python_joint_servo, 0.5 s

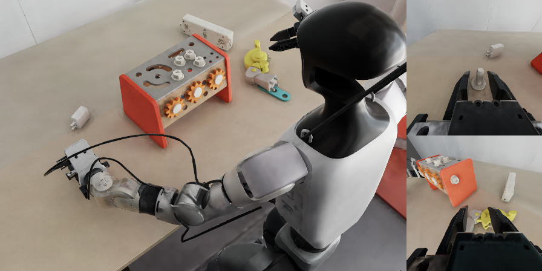R joints -55 -76 62 32 80 -3 52, 375 -209 129, 56 72 -40, 76 -64 -8, 38. L joints -33 30 39 37 2 12 -35, 390 372 39, 96 7 -27, 8 -100 1, 32. Camera -220 415 780, 52 -35 -78, -55 -83 0
right.servo_j([-0.965, -1.321, 1.080, 0.552, 1.401, -0.056, 0.911])
right.gripper.move(0.038)
left.servo_j([-0.570, 0.522, 0.676, 0.654, 0.042, 0.207, -0.618])
left.gripper.move(0.032)

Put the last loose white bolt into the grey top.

right.gripper.move(0.039)
left.servo_j([-0.592, 0.530, 0.670, 0.715, 0.048, 0.170, -0.610])
left.gripper.move(0.003)
